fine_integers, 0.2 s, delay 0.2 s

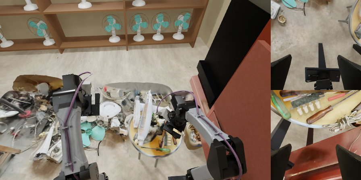R 252 -196 701, 11 13 -99, 82 -57 2, 83. L 277 276 906, 49 2 -87, 1 -100 -2, 87. Camera -100 59 1482, 67 -3 -74, -6 -100 -2
25203,-19640,70106,-27165,-14252,-2394,8264,27728,27616,90621,-30214,-78,-7945,8700

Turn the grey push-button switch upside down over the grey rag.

25253,-18255,65957,-25492,-17337,-1555,7767,27730,27616,90623,-30214,-77,-7947,8700
